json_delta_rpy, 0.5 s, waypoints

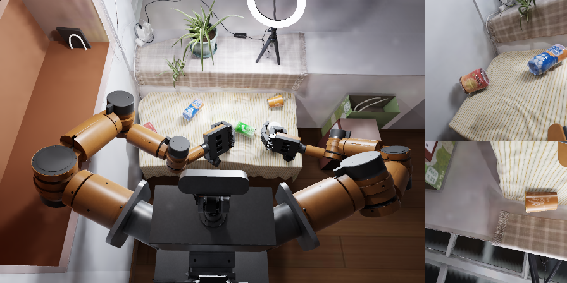R 457 -334 85, 90 -19 -38, -37 -79 -49, 69, tips -92 -67 155, -123 -148 151, -95 -163 151, -37 -90 43, -19 -109 34. L 365 14 163, 48 54 -69, 84 -51 18, 118, tips -95 57 161, -154 182 141, -129 204 139, -37 91 42, -19 109 34. Camera -221 3 1391, 42 0 -91, 1 -100 1

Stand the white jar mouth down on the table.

{"right": {"position": {"x": -0.6, "y": -3.5, "z": -4.5}, "rotation": {"roll": -0.2, "pitch": 0.1, "yaw": 0.2}, "grip": 0.71, "thumb": {"thumb_x": -1.5, "thumb_y": 5.2, "thumb_z": 3.9}, "index": {"index_x": -19.7, "index_y": -22.7, "index_z": -2.0}, "middle": {"middle_x": -24.1, "middle_y": -29.0, "middle_z": -4.7}, "ring": {"ring_x": 0.4, "ring_y": 0.2, "ring_z": 0.9}, "little": {"little_x": 0.2, "little_y": 0.0, "little_z": 0.4}}, "left": {"thumb": {"thumb_x": 0.2, "thumb_y": 0.0, "thumb_z": 0.0}, "index": {"index_x": -0.3, "index_y": 0.3, "index_z": -0.1}, "middle": {"middle_x": -0.4, "middle_y": 0.4, "middle_z": -0.2}, "ring": {"ring_x": 0.1, "ring_y": 0.1, "ring_z": 0.6}, "little": {"little_x": 0.1, "little_y": -0.1, "little_z": 0.0}}}
